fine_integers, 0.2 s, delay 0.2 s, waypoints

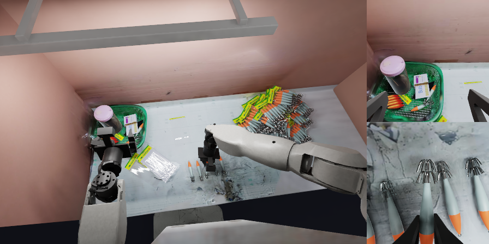R 369 -96 53, -42 5 -90, 12 99 0, 15. L 436 258 370, 92 4 -39, 4 -100 -2, 89. Base. Head -6 66. Camera 167 52 977, 44 -5 -90, -8 -100 1
36906,-9642,5313,-1556,-26966,-388,1547,43591,25839,37046,-25841,-269,-17171,8949,0,0,0,-963,11525

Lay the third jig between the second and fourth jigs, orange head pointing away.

36812,-9768,5023,1688,-27011,287,79,43590,25840,36990,-25842,-265,-17179,8939,-5,-3,5,-961,11525
